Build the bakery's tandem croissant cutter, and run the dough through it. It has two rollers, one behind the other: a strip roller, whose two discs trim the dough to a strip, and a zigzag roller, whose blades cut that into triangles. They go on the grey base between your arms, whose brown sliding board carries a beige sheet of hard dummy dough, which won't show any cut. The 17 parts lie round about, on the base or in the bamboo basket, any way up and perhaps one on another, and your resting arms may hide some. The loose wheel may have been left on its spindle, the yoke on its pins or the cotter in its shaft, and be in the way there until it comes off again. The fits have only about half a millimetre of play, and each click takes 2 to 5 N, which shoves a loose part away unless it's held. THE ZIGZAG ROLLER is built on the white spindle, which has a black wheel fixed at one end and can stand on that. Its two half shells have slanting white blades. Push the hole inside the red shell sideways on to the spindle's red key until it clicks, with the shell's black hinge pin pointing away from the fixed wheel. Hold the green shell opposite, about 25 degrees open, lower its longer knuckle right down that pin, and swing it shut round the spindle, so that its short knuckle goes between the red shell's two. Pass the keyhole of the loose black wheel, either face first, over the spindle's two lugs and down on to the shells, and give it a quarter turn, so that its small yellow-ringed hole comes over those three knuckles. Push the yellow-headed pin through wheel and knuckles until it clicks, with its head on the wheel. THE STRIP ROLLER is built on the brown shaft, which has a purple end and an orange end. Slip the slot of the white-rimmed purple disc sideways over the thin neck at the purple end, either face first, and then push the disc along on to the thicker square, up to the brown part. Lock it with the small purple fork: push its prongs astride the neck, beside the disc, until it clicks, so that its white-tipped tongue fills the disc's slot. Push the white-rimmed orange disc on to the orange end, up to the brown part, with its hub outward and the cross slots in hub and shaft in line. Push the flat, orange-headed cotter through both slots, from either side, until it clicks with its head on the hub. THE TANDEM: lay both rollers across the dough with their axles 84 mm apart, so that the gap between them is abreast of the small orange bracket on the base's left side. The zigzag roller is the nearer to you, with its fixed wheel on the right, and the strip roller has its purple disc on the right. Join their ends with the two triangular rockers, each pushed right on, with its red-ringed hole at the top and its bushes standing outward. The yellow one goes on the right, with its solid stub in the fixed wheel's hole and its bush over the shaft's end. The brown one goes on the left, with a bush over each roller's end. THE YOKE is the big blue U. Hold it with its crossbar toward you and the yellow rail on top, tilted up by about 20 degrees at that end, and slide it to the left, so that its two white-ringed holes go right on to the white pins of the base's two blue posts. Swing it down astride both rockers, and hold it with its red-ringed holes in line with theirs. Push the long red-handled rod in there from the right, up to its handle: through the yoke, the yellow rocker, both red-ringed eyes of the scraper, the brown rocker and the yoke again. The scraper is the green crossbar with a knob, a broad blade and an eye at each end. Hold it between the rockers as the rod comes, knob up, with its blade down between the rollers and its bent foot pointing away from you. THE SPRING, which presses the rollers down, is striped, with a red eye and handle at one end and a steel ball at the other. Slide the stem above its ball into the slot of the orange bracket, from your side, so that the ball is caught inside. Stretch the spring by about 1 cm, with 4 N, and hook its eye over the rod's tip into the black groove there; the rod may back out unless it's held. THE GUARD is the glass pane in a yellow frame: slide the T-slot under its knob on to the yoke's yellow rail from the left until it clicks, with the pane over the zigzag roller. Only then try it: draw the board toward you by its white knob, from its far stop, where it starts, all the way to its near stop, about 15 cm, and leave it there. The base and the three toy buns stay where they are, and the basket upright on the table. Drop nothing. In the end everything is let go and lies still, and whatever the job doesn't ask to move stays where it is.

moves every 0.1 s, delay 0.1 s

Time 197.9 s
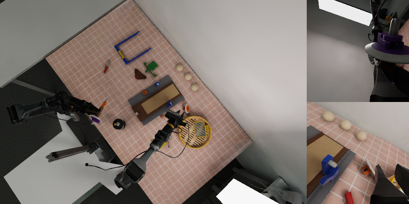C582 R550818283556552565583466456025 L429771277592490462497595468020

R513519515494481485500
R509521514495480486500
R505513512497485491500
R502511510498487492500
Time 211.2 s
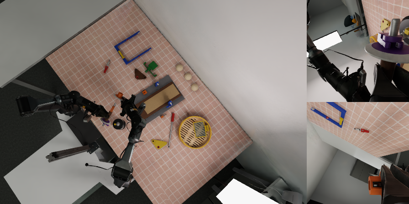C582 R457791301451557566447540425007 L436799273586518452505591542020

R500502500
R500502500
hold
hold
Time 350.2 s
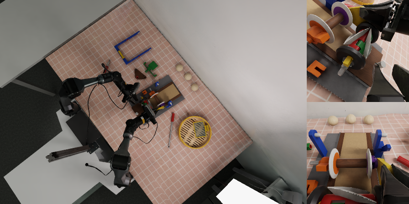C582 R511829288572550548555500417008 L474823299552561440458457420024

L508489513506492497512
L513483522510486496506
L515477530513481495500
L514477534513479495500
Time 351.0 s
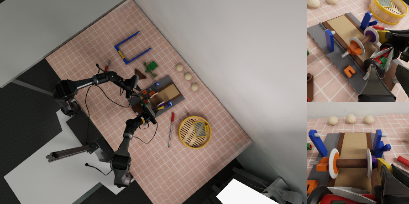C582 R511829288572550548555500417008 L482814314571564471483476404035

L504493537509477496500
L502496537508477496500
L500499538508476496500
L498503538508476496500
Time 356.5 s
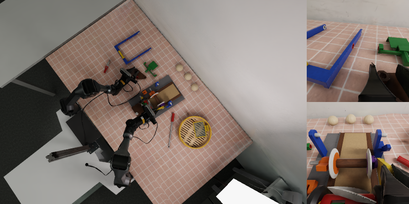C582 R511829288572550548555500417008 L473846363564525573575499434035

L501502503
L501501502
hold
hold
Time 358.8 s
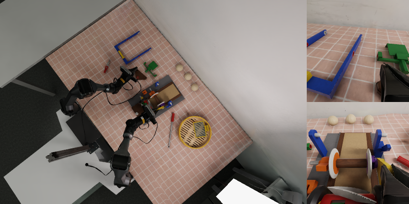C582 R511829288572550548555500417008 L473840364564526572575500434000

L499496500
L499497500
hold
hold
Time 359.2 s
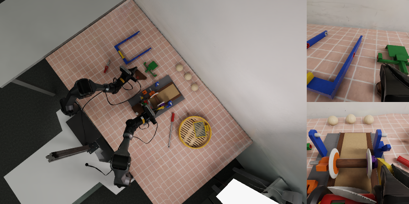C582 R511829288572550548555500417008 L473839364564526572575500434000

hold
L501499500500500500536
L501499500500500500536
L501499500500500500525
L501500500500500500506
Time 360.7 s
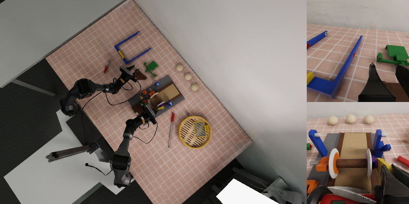C582 R511829288572550548555500417008 L472839363564526572575500434035

L486506487
L488508490
L490507492499499499500
L493506496
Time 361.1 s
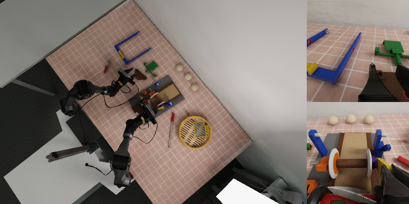C582 R511829288572550548555500417008 L469840359564526572575501433035

L493507497
L494508497
L493511497
L493513496500499501500
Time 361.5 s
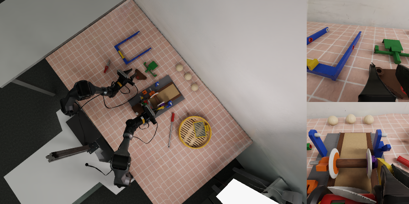C582 R511829288572550548555500417008 L468840358564526572575500434035

L493513497
L494510498
L495508499
L495506499
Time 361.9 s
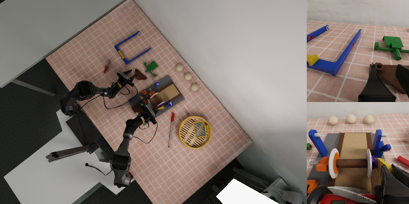C582 R511829288572550548555500417008 L468842357564526572575501434035

L495506499
L495506499
L496506500
L497505500
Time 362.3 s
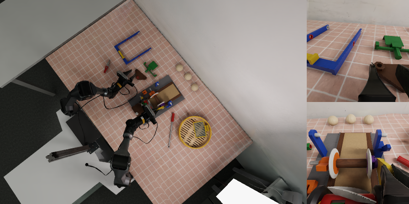C582 R511829288572550548555500417008 L467843357564526573575501434035

L498503500
L499501500
hold
hold
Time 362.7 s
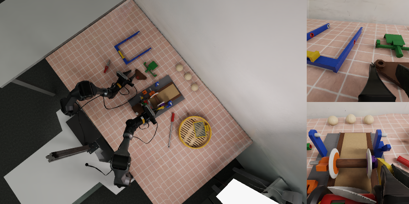C582 R511829288572550548555500417008 L466844356563527573575501434035

L503501503496503500500
L506502506493506499500
L510503509492508499500
L513501511492508499500
L513496508495506499500
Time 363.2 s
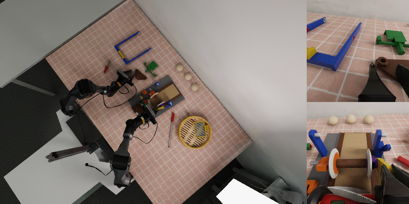C582 R511829288572550548555500417008 L467846358566532568572496431035

L513495507498504499500
L512495507
L512496507
L511499507
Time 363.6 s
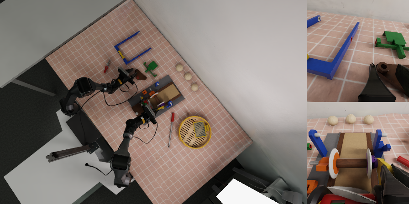C582 R511829288572550548555500417008 L470846360569533565570493429035

L508501506
L508501507
L509501507
L508500506
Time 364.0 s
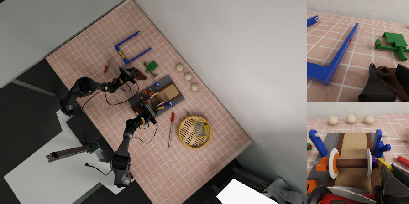C582 R511829288572550548555500417008 L472847362569533565570493429035

L506499504
L504499503
L504499502
L504499502
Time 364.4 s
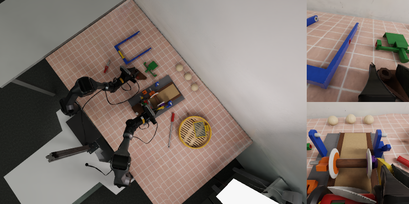C582 R511829288572550548555500417008 L473847362569533565570492429035

L503499501
hold
hold
hold
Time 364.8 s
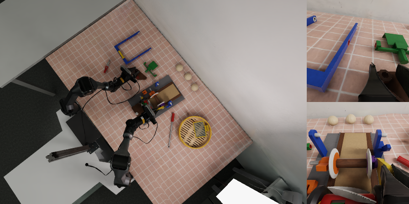C582 R511829288572550548555500417008 L473847363570533564569492428035

L500499500500500500465
L500499500500500500465
L500499500500500500480
L500500500
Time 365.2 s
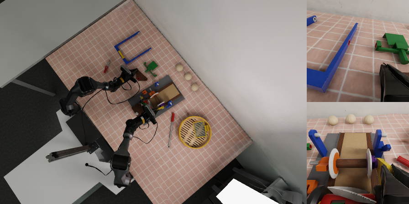C582 R511829288572550548555500417008 L473847363569533564570492429001

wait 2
L500493500
L500487500
L500478500
L500471500
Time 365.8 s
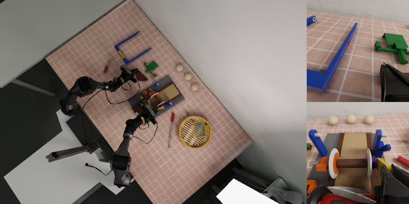C582 R511829288572550548555500417008 L474845363570534563569493428000

L499478501
L498488501
L497495501
L497497501
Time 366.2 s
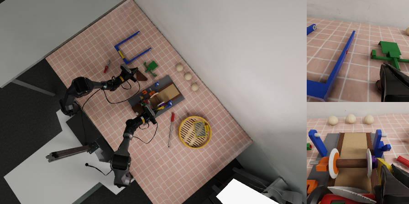C582 R511829288572550548555500417008 L474840363570533563568493427000

L498496501
L498496501
L498498501
L498499501
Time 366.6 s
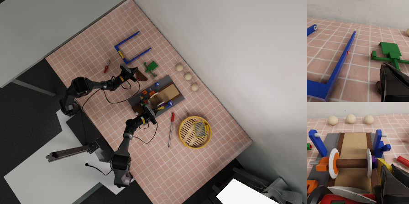C582 R511829288572550548555500417008 L474839363570533563569493428000

hold
hold
hold
L499502499
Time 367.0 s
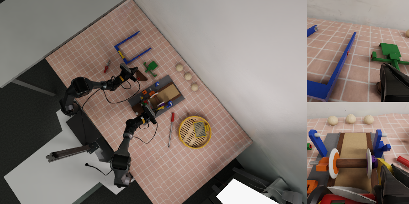C582 R511829288572550548555500417008 L474839363570533563569492428000

hold
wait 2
L500500500500500500536
L500500500500500500536
L500500500500500500525
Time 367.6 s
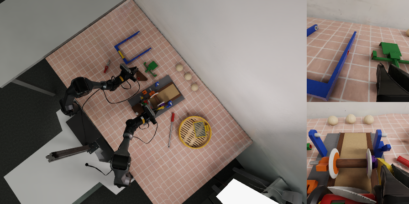C582 R511829288572550548555500417008 L474839363570533563569493428021

L500500500500500500506
hold
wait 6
L494498495
L488496489
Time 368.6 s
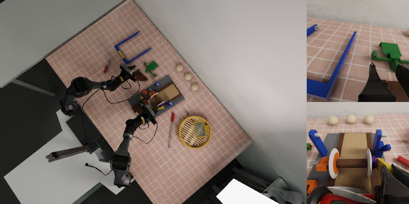C582 R511829288572550548555500417008 L474839363570533563569493428035

L486500488
L489503489501499498500
L493504490502499497500
L495503491502499497500
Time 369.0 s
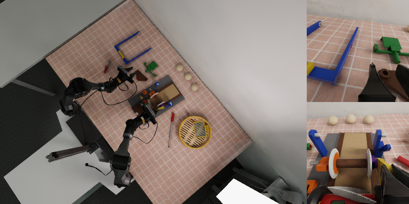C582 R511829288572550548555500417008 L469840360569534564570494428035

L498503494
L498506495
L498508496
L498510495500501498500
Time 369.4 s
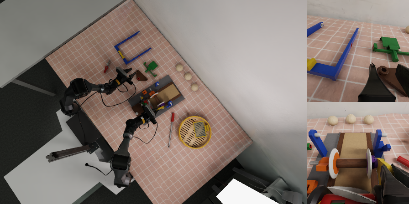C582 R511829288572550548555500417008 L467840358569532565570494429035

L498511495
L499510494
L501507495
L502504495
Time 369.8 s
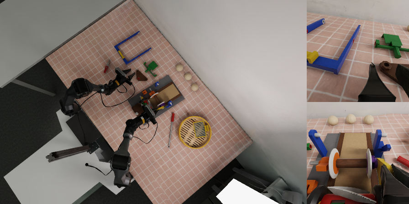C582 R511829288572550548555500417008 L466843358568532566571492430035

L503503496
L503503496
L503503496
L503503496
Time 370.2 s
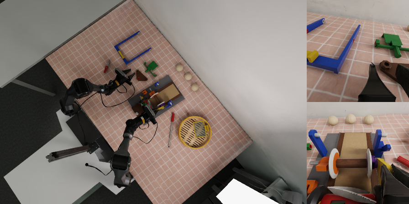C582 R511829288572550548555500417008 L465843358569531566571492430035

L502502497
L501501498
hold
hold
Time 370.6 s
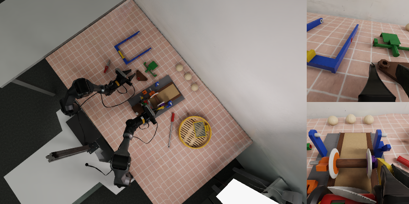C582 R511829288572550548555500417008 L466843357570531565570492429035

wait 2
L508503502504500499500
L514505505507501498500
L516503506508501498500
L516499509506500498500
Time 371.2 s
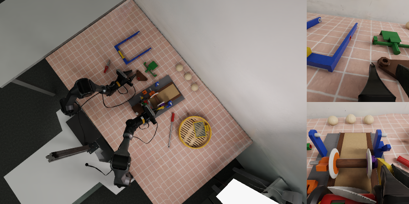C582 R511829288572550548555500417008 L468846357570529565569494428035

L515496509504500498500
L513496510
L510497510
L508498509
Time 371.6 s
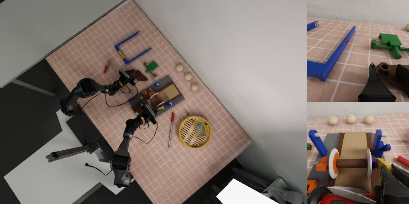C582 R511829288572550548555500417008 L472847359571525566569495428035

L508500509
L508501510
L507501510
L505500508
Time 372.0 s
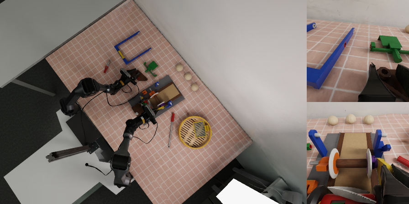C582 R511829288572550548555500417008 L474847360571524566569495427035

L503499506
L502499504
L502499504
L502499504
L501499505
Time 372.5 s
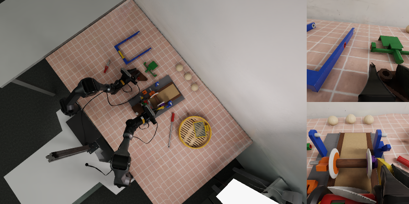C582 R511829288572550548555500417008 L475847361571524566568495427035

L501499504
L500500503
hold
hold
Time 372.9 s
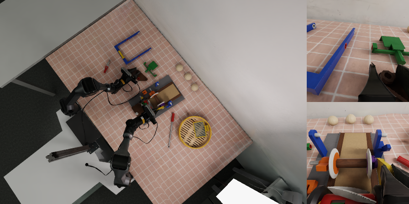C582 R511829288572550548555500417008 L475847362571525566569496428035

hold
L500500500500500500465
L500500500500500500465
L500500500500500500480
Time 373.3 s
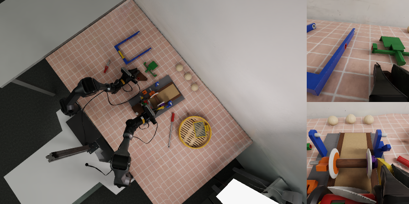C582 R511829288572550548555500417008 L475847362571524566569496428011

L499502499
L500502499
hold
L500495499
L500489499
L500480499
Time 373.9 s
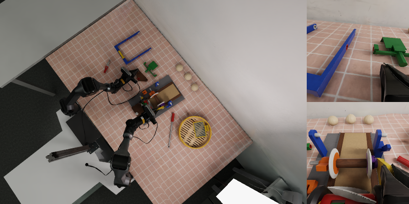C582 R511829288572550548555500417008 L475846363571525566569496428000

L499471499
L499477499
L498487499
L497495499
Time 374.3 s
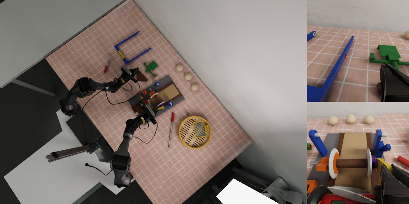C582 R511829288572550548555500417008 L476840362572524565568496427000

L497497499
L497497499
L498497500
L499498499
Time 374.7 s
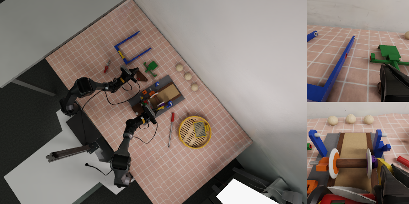C582 R511829288572550548555500417008 L475839362571525566569496427000

hold
hold
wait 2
L500499500500500500536
L500499500500500500536
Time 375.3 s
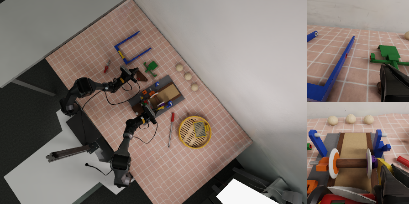C582 R511829288572550548555500417008 L475839362571525566569496427005

L500500500500500500525
L500500500500500500506
hold
hold
